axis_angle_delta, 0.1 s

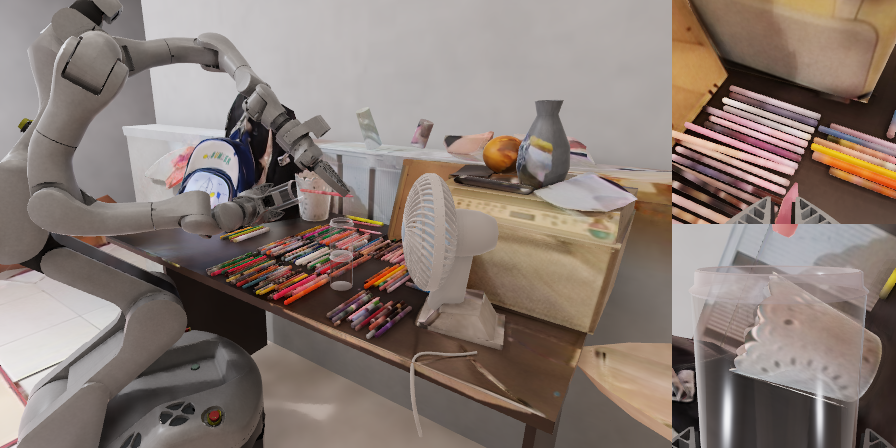R 420 -20 138, 69 72 -10, 22 -34 -91, 83. L 551 -227 197, 52 -48 -71, -67 -75 1, 9. Camera 2 -1239 469, 44 85 -31, 89 -46 0

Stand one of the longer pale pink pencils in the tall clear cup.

right gripper: 7.7
left position: -1.2 2.0 -0.5; rotation: -0.41 -0.04 0.91 0.2; gripper: 0.7
